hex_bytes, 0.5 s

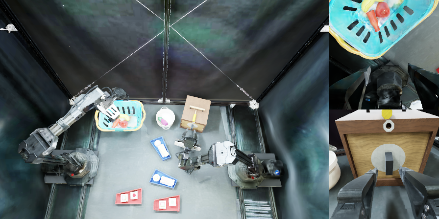R 176 1182 433, 25 7 96, 97 -1 -25, 34. L -271 998 436, -2 100 -2, 74 0 -67, 62. Camera 1252, 1 90 43, 100 -2 0

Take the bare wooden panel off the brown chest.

7FA804874800800800732800800800800800800008
